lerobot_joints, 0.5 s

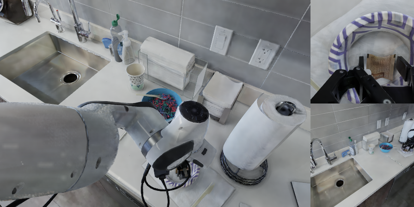R joints -54 45 23 -98 -23 138 25, 557 -362 21, -1 1 -100, 71 70 0, 56. Camera 290 -451 724, 51 36 -78, 58 -81 0
{"j1.pos": -54.0, "j2.pos": 44.9, "j3.pos": 23.3, "j4.pos": -97.8, "j5.pos": -22.8, "j6.pos": 138.2, "j7.pos": 25.3, "grip.pos": 63}

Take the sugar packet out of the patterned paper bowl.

{"j1.pos": -52.2, "j2.pos": 46.0, "j3.pos": 21.7, "j4.pos": -96.3, "j5.pos": -22.8, "j6.pos": 138.8, "j7.pos": 25.5, "grip.pos": 63}
